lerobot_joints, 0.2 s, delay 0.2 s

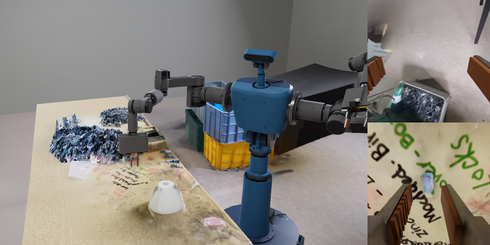R joints 16 67 -40 -88 -90 -31, 584 -418 43, 6 4 -100, -74 67 -2, 23. L joints -81 11 -112 -106 113 -6, 371 487 362, 67 0 -74, -38 -86 -35, 68. Base. Camera 1740 610 815, -79 -51 -34, -54 84 0
{"right_j1.pos": 15.6, "right_j2.pos": 67.2, "right_j3.pos": -39.6, "right_j4.pos": -87.7, "right_j5.pos": -90.1, "right_j6.pos": -30.8, "right_grip.pos": 34, "left_j1.pos": -81.2, "left_j2.pos": 11.5, "left_j3.pos": -111.9, "left_j4.pos": -106.1, "left_j5.pos": 112.9, "left_j6.pos": -5.7, "left_grip.pos": 100, "forward.pos": 0.0, "left.pos": 0.0, "turn_left.pos": 0.0}

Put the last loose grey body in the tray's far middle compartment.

{"right_j1.pos": 15.3, "right_j2.pos": 68.2, "right_j3.pos": -38.6, "right_j4.pos": -87.7, "right_j5.pos": -89.8, "right_j6.pos": -30.6, "right_grip.pos": 34, "left_j1.pos": -81.2, "left_j2.pos": 11.5, "left_j3.pos": -111.9, "left_j4.pos": -106.1, "left_j5.pos": 112.9, "left_j6.pos": -5.7, "left_grip.pos": 100, "forward.pos": 0.0, "left.pos": 0.0, "turn_left.pos": 0.0}
